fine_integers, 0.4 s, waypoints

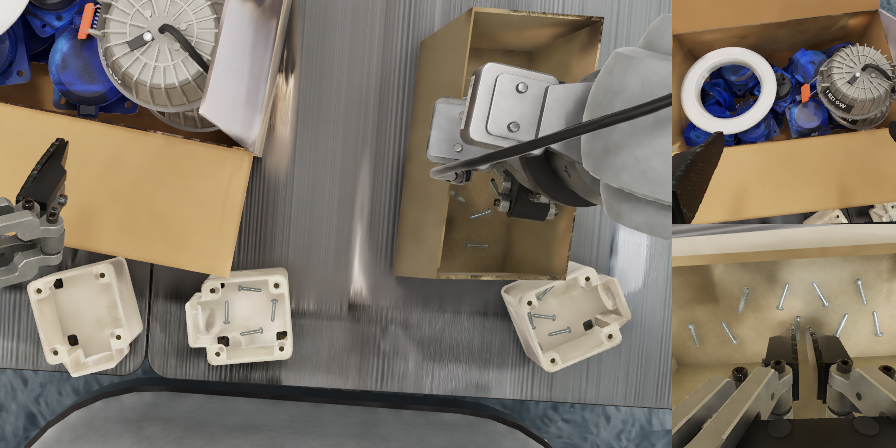R 334 -109 19, 0 5 -100, 100 -5 0, 11. L 311 208 250, 57 -9 -81, -14 -99 1, 100. Camera 299 39 724, -5 -5 -100, 11 -99 4
33370,-10930,1949,-22509,-21346,-592,1102,31100,20776,24953,29330,-2070,9388,10040

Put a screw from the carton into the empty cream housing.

33347,-10875,1695,-22488,-21367,-590,1196,31100,20776,24953,29330,-2070,9388,10040
